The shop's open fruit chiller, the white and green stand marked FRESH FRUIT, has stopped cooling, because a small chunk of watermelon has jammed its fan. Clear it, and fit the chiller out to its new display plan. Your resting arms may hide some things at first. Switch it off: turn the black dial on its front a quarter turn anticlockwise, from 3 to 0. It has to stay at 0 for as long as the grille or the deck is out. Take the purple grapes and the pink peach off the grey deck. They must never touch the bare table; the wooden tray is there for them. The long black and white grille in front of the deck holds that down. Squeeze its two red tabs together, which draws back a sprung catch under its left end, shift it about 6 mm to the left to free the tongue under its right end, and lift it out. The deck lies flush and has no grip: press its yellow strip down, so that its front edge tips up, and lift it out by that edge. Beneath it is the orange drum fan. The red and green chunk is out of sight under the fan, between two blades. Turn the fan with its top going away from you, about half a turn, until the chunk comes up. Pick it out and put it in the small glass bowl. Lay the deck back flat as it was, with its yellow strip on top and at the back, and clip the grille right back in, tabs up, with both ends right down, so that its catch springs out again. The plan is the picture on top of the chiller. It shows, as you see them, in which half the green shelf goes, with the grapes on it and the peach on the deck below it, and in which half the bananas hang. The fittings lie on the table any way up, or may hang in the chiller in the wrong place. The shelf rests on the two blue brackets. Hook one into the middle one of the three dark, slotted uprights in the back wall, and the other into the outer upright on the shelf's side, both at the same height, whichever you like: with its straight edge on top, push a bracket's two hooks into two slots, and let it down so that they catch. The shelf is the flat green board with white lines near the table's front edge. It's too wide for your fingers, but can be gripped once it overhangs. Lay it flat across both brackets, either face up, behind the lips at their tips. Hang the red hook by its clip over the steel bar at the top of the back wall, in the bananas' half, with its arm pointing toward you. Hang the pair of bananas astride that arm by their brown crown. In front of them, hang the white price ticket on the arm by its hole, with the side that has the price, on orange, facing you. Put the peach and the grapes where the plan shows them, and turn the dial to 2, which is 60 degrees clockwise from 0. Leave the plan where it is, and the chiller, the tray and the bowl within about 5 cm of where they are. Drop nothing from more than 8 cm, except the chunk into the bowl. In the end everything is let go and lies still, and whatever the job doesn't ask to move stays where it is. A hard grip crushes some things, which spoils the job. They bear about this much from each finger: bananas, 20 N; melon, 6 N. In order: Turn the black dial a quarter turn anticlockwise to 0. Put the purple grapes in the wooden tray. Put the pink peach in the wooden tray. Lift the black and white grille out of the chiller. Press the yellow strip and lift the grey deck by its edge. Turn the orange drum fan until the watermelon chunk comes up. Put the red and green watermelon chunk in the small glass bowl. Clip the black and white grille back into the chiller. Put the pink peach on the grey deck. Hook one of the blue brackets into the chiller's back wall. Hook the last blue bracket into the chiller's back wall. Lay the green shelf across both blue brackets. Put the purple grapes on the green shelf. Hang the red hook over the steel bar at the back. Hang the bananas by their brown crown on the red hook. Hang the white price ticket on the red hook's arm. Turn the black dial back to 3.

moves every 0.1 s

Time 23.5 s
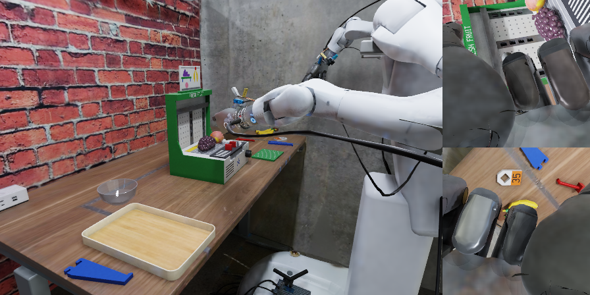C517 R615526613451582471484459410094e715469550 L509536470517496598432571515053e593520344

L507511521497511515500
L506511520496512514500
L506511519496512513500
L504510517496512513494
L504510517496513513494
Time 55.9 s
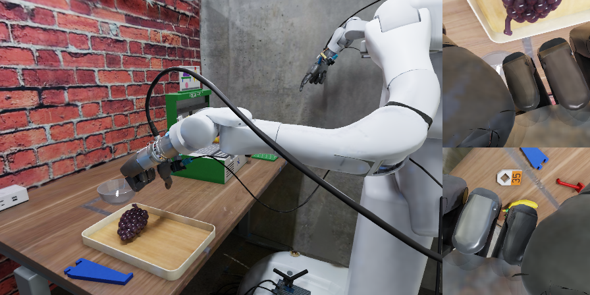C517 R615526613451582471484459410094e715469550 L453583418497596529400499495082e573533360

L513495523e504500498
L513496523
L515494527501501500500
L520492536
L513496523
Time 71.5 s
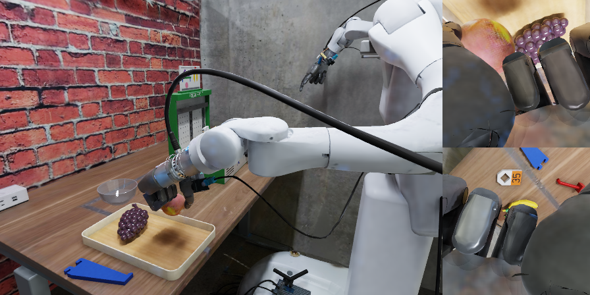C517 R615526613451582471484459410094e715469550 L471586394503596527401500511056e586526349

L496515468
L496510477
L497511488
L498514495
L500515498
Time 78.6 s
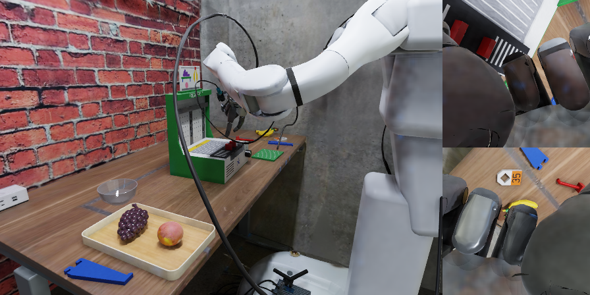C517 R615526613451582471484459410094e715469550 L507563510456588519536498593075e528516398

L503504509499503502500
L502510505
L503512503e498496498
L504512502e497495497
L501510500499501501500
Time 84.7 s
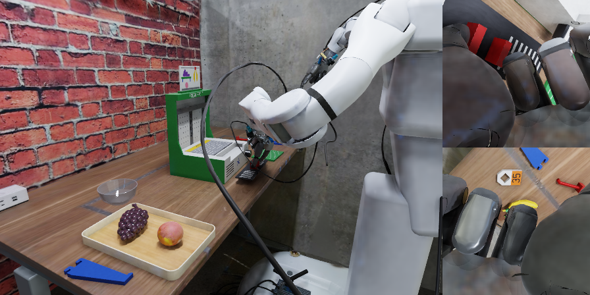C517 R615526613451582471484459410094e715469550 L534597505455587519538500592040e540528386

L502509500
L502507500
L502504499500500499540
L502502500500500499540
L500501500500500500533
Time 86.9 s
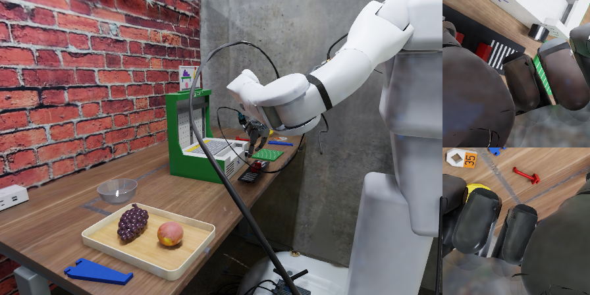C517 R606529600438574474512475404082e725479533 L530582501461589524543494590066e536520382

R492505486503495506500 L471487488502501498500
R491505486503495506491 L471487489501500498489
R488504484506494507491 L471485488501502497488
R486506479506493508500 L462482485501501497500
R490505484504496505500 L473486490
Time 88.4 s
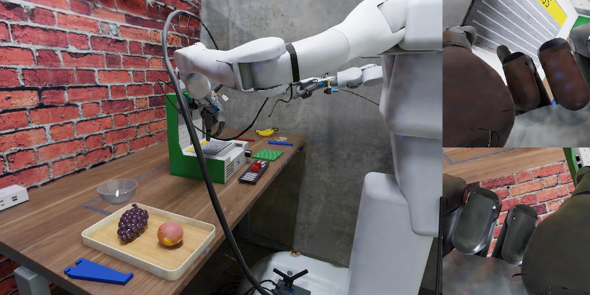C517 R586535575423559478540518410063e726494523 L488566496467591523540491591029e523503392

R477510475509494506500 L471499525501498506500
R485507483505497504500 L481497517501498504500
R483507483505497504494 L486501521503499505500
R478509480509496504494 L483506527504500507500
R473511474510495505500 L484509532504501507500e497501519
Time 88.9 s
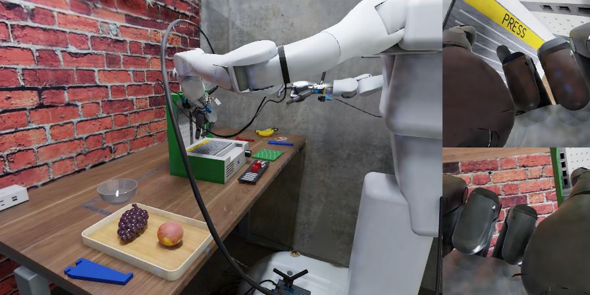C517 R576539566419556481544535417055e723501528 L478568507457586526540492591029e521503400

R482508482506496503500e491518507 L491506521502501504500e497499513
R481509482506497502491e489519508 L491508514501501503500
R476509482509497503491 L489513515502500504500
R472510475510496504500 L490517517502500504500
R480508482507497503500 L495513512
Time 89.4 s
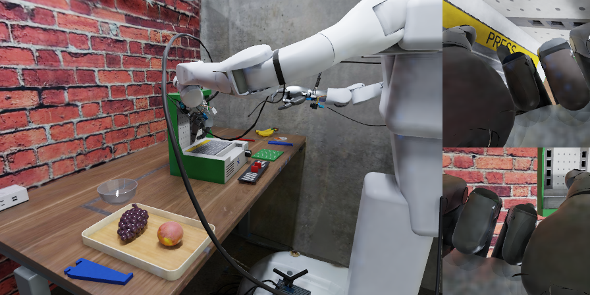C517 R566543558418555485546548426046e717509535 L473573515451582530541492591029e521505406

R479509482506497501500 L496513506
R475511481509498501500 L495513503
R470511477510497502500 L494515502
R478508482506497501500 L496510502
R478508483506498501500 L498506501
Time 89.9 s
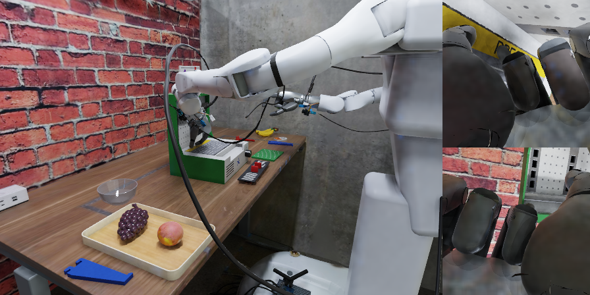C517 R554549549417555489548559435046e706518543 L471580517452582530541492591029e521507410

R474510482509498500500 L499503501
R470512477510498500500 L500504500
R478507483507498501500e479521503 L500503500
R478508483506498500500 L500504500
R474511483508499499500 L500503500
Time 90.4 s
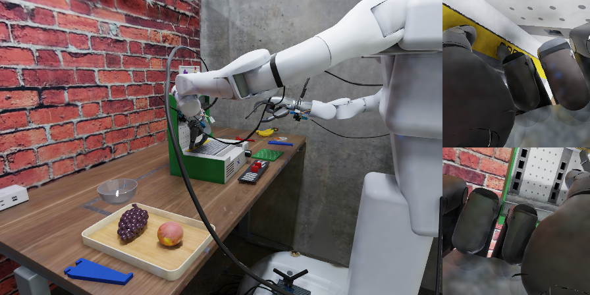C517 R544553541418557495550567445046e696528546 L470581517451582530541491591029e521507411

R469511479509498499500 L501504499
R477507484506498500500 L501505499
R477507486506499500500 L501506499
R473511484507500499500 L501506499
R469512480508499498500 L501507499
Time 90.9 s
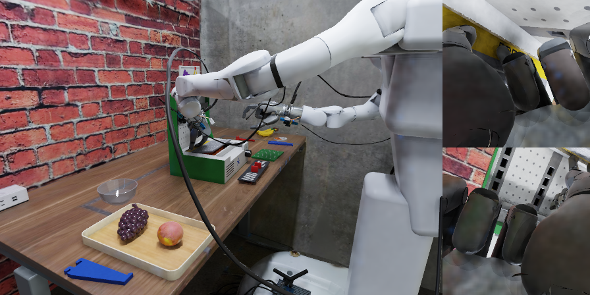C517 R530560532420559502553573457046e682540544 L470583517451582530541491591029e522508411

R477508485506499499500 L501506499
R477508486506499499500 L502506499
R474511484507499498500 L502506498
R471511481508499498500 L502507498
R477508486506499499500 L502508498
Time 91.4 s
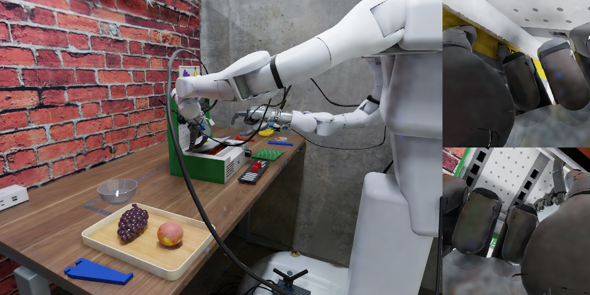C517 R518565525421561509555576466046e669548540 L470583518451582531541491591028e522508412

R481507488505500499500 L502508498
R483507490505500498500 L502507497e499497499
R484506490504499498500 L503507497e498496498
R486505492503499499500 L502505496
R489504494503500499500 L502505496
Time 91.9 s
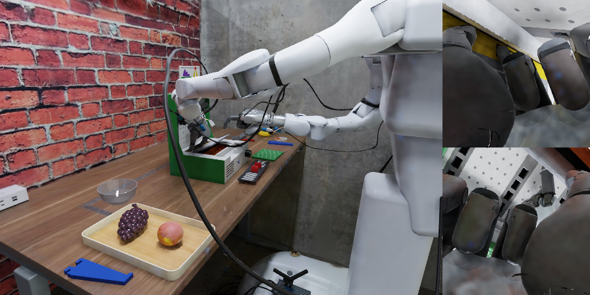C517 R510568521423563513558577472046e661551537 L470584518451582531541490591028e521507412

R492504494 L502505496
R493502495 L502505496
R493502496502500500500 L502505496
R493502497 L502505496
R493503496502500499500 L502505496
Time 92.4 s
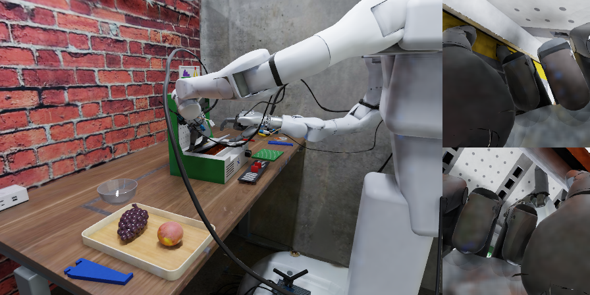C517 R507569518424563515558577474046e657552535 L470584518451582531541490591028e521507412

R495502497 L502505496
R497500498 L502505496
L502505496
L502505496
L502505496
L502505496
L502505496
L502505496
L502505496
R495508503 L502505496
R489516505 L502505496
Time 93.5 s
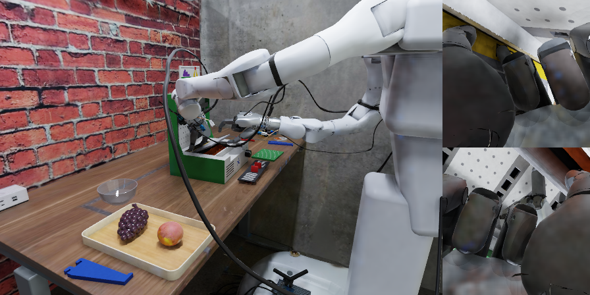C517 R505572518424563515559577475046e655553535 L470584518451582531541490591028e521507412

R485517507 L502505496
R484513507 L502505496
R484508508 L502505496
R485506508 L502505496
R490500506500500500491 L502505496
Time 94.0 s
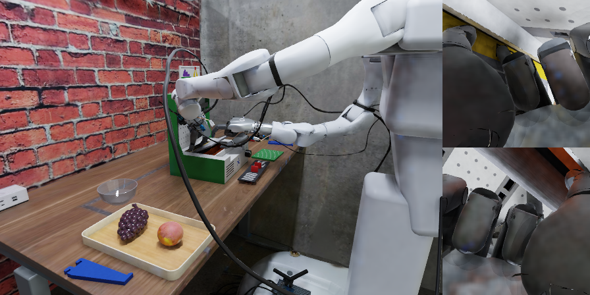C517 R498576521424563515559577475046e649554534 L470584518451582531541490591028e521507412

R495497503500500500491 L502505496
R497495501500500500489 L502505496
R498493500500500500493 L502505496
R498491499500500501489 L502505496
R497491499500500501492 L502505496
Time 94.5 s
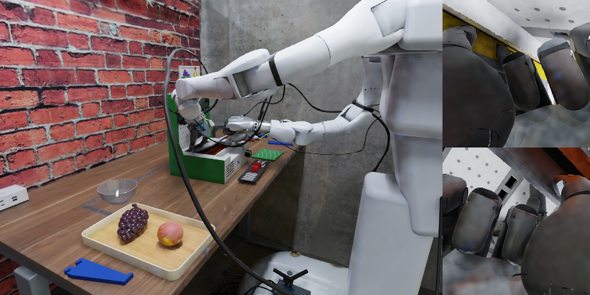C517 R496575521424563515559577475022e648553534 L470584518451582531541490591028e521507412

R498496498500500500478 L502505496
R499498497500500500481 L502505496
R500499498 L502504497
R500499498 L502504497
R500499498 L504494496
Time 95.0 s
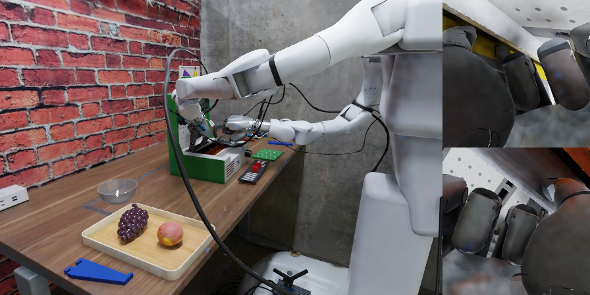C517 R496574521424563515559577475005e647553534 L470584518451582530541491591028e521507411

R500499498 L506483495
L507474496
L505468498
L504463497
L504463494
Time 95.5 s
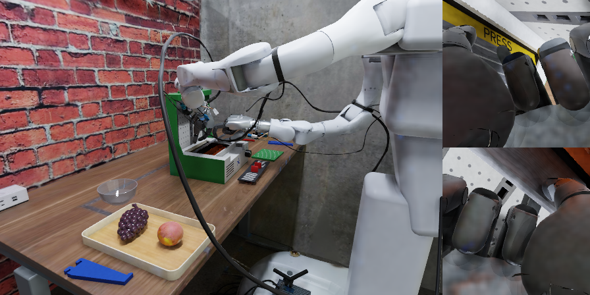C517 R496574521424563515559577475005e647553534 L475573515452583529541492591028e520503405

L502471495
L501476495
L503479495e498489488
L502480495e498489489
L499483495
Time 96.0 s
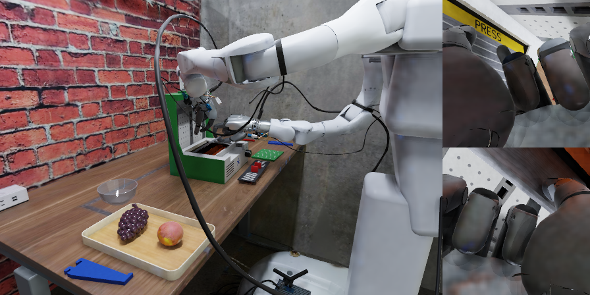C517 R496574521424563515559577475005e647553534 L477564512452583529541492591028e520499400

L500487496
L500487498
L500488498
L500488499
L500488498
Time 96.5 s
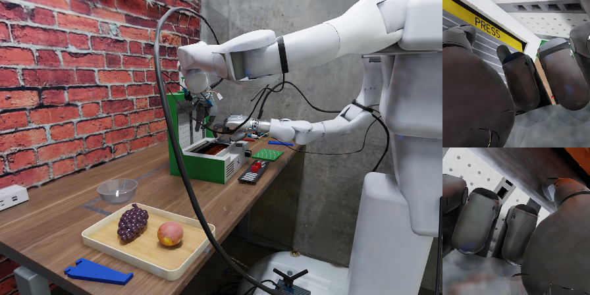C517 R496574520424563515559577475005e647553534 L478561510452583529541492591028e520498398

L500489499
L498492500
L498494501
L499495501
L499495501
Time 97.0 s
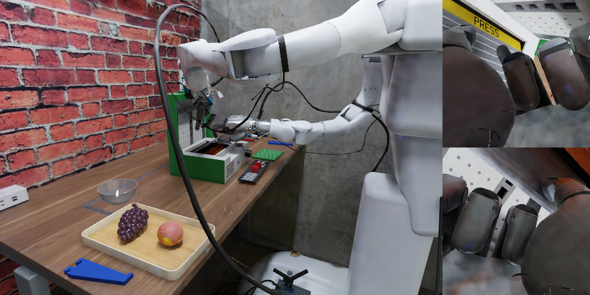C517 R496574520424563515559577475005e647553534 L478559510452583529541492591028e520497397

L498495501
L498497501
hold
hold
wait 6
R505493498
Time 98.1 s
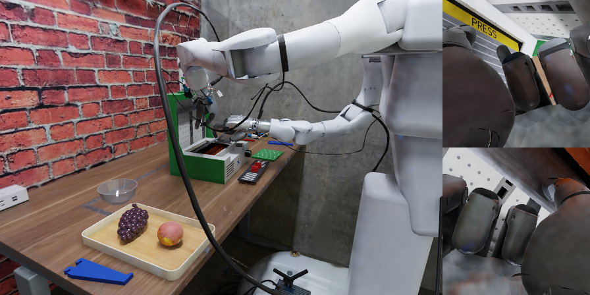C517 R496574520424563515559577475005e647553534 L477558510452582530541492591028e520497397

R510485496
R513480494
R513478495
R513478495
R514478496
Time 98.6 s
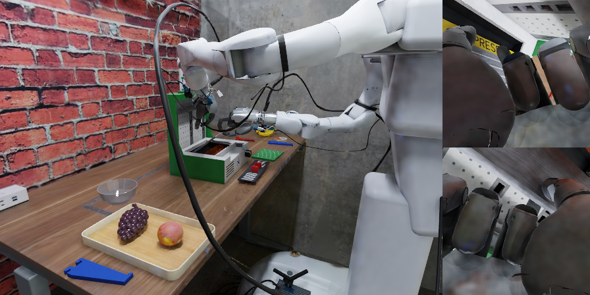C517 R502565517425564515560576475005e653553535 L477558510452582530541492591028e520497397

R522480493
R529482490
R521490493
R523492494
R530490496
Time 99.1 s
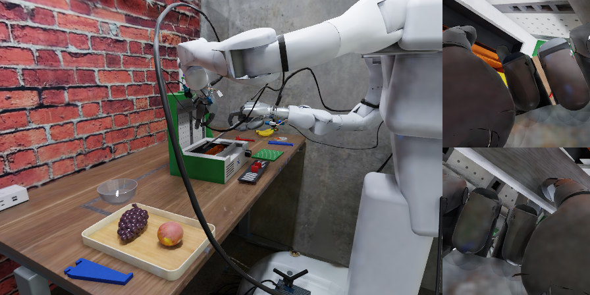C517 R514559513424564515560577476005e662551536 L477558510452582530541492591028e520497397

R525491496
R523494509
R525493522
R526492528
R522493531
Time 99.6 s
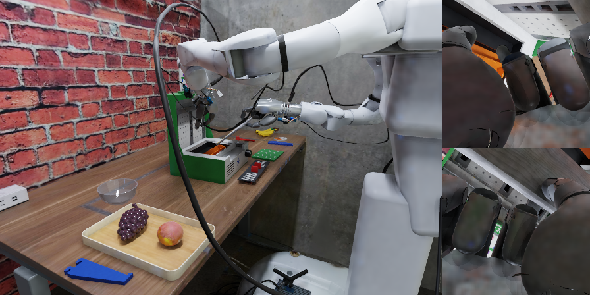C517 R526557518424564514560576475005e674545542 L477558510452582530541492591028e520497397

R519495535
R518495539
R512495526
R512495526
R515495530
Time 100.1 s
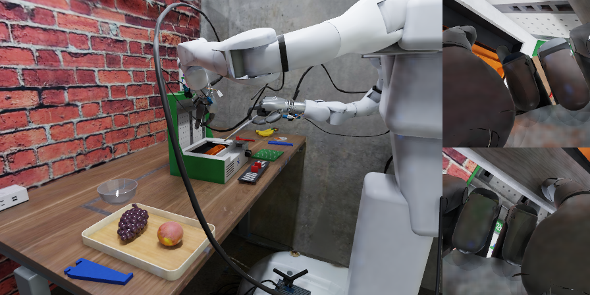C517 R533557529424564513560576475005e681535551 L477558510452582530541492591028e520497397

R517494538
R511494526
R511495526
R515495530
R517495535
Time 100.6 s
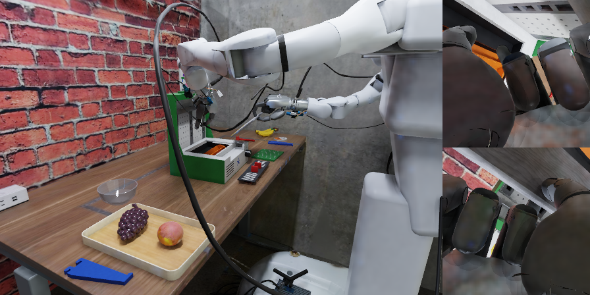C517 R541555545424564514560576475005e688520559 L477558510452582530541492591028e520497397

R512496525
R510497521
R509497520
R508497520e512492495
R507497517e513499491
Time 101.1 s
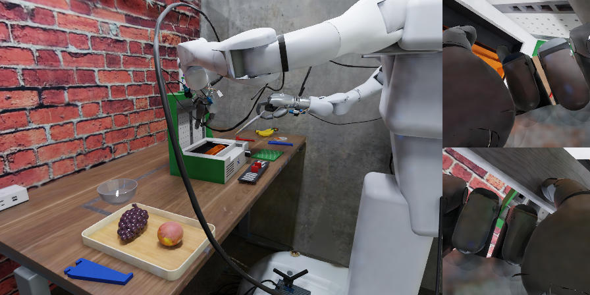C517 R546555553424564514560576475005e692512561 L477558510452582530541492591028e520497397

R506496516
R504496514
R503496511
R504497511
R504497511e507502493
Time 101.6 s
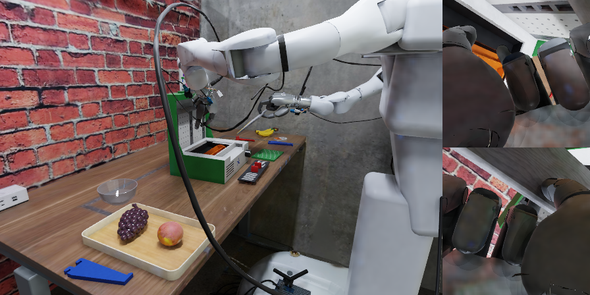C517 R548555557424564514560576475005e695510560 L477558510452582530541492591028e520497397

R503497511e507503493
R502496509
R500496506
R500497504
R500497504
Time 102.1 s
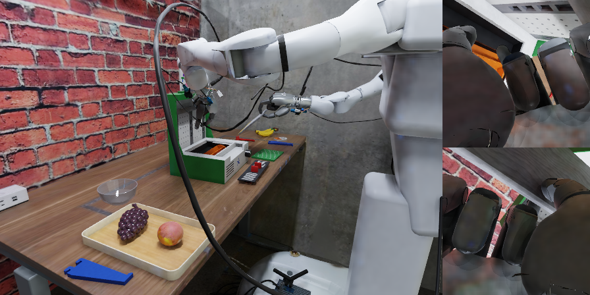C517 R549555559424564514560576475004e697511558 L477558510452582530541492591028e520497397

R500497504
R500497504
R500498503
R500499502
hold
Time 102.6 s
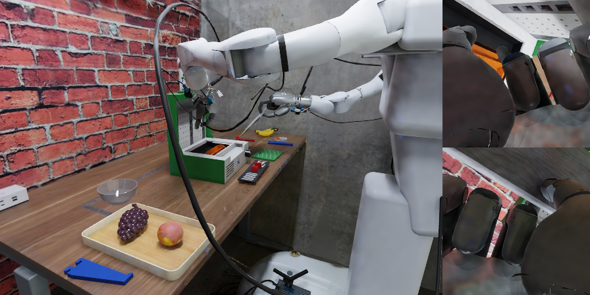C517 R549554560424563515559577475003e697511558 L477558510452582530541492591028e520497397

hold
hold
L506505502504496495524
L511510503508491489524
L513517501508488486534
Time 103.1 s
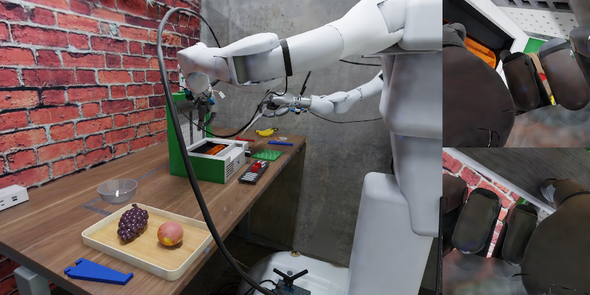C517 R549554560424563515559577475003e697511558 L480559512457584532532481593054e522501395

L512519500508488486525
L514518501508488487518
L514519500508488487508
L514520500508489486500
L513522499508488486500
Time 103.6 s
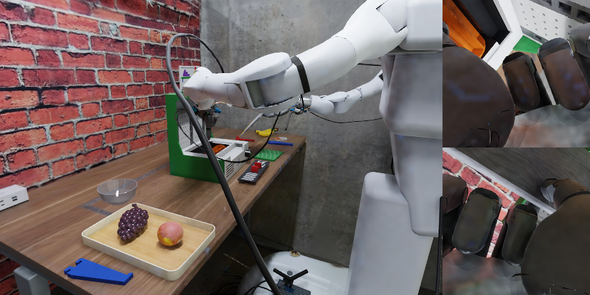C517 R549554560424563515559577475003e697511558 L485565514469587538509463592077e527510388

L510531499504493492500
L508540498500498497500
L506527499
L506520498
L504518498
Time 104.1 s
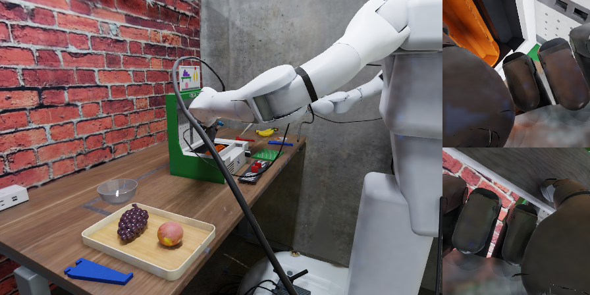C517 R549554560424563515559577475003e697511558 L488577514472588539500459591077e531516388

L503521499
L501520500
L495511503
L490505504
L485502505
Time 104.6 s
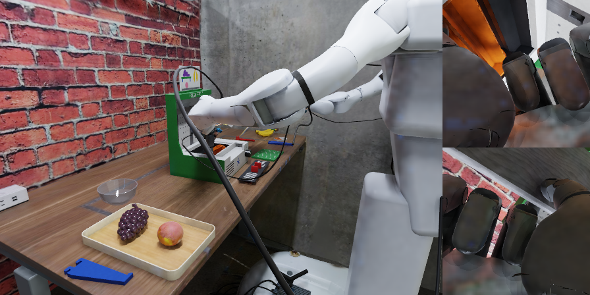C517 R549554560424563515559577475003e697511558 L486583515473588539500459591077e531518391

L484500506
L484499506
L485499506
L493490502
L501480498
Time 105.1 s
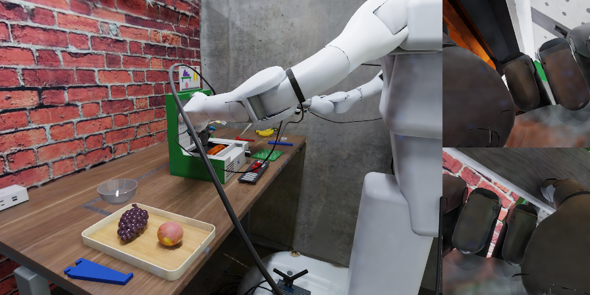C517 R549554560424563515559577475003e697511558 L481581517473588539500460591077e528517396

L517482492
L528490487
L525508488
L515518493
L505520497
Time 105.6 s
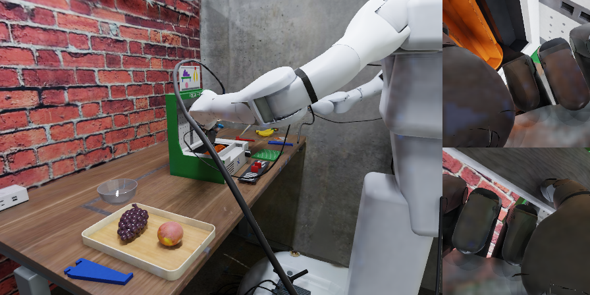C517 R549554560424563515559577475003e697511558 L488579514472588539500459591077e531517388

L502518499
L494511502
L490505505
L485501505
L484499506
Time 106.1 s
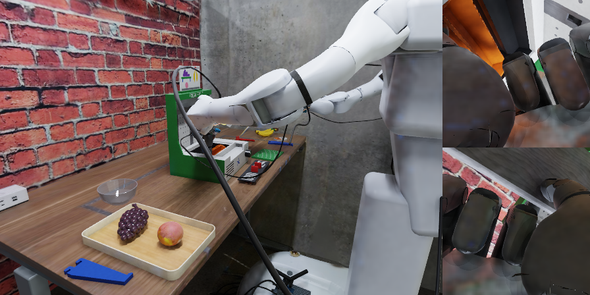C517 R549554560424563515559577475003e697511558 L485583515473588539500459591077e530518392

L484499506
L484499506
L493489502
L501480498
L517482492
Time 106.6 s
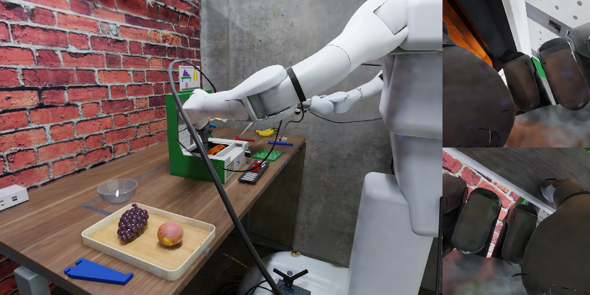C517 R549554560424563515559577475003e697511558 L481578517473588539499459591077e528516395

L528491487
L525508488
L515518492
L505519497
L502518499
